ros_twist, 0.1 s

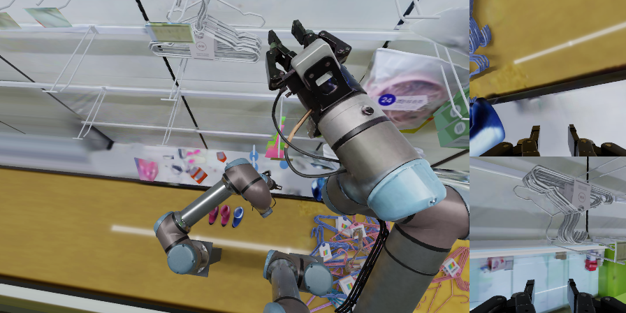R 424 -35 1608, 87 49 0, -49 87 1, 41. L 498 -143 325, 13 -41 -90, 30 89 -36, 35. Camera 81 -13 1883, 37 12 -92, 12 -99 -8

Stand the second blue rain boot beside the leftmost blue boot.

right_twist: {linear: {x: 0.000, y: 0.000, z: 0.000}, angular: {x: 0.00, y: 0.00, z: 0.00}}
right_gripper: {position: 0.040}
left_twist: {linear: {x: 0.059, y: -0.303, z: -0.008}, angular: {x: 0.16, y: -0.60, z: -0.86}}
left_gripper: {position: 0.035}
